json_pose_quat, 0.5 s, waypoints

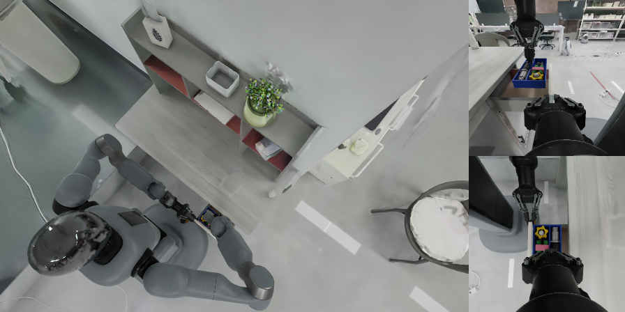R 258 -205 -11, 1 21 -98, 100 -1 1, 3. L 190 -122 -68, 1 -87 -50, -100 -1 0, 14. Camera 288 -314 1611, 20 15 -97, 62 -79 0
{"right": {"position": [0.258, -0.205, -0.011], "rotation": [0.073, -0.705, -0.701, -0.078], "gripper": 0.003}, "left": {"position": [0.190, -0.122, -0.068], "rotation": [0.354, 0.615, -0.609, 0.355], "gripper": 0.014}}

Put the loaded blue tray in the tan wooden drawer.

{"right": {"position": [0.258, -0.202, -0.071], "rotation": [0.074, -0.705, -0.701, -0.076], "gripper": 0.000}, "left": {"position": [0.183, -0.122, -0.068], "rotation": [0.359, 0.614, -0.608, 0.354], "gripper": 0.000}}
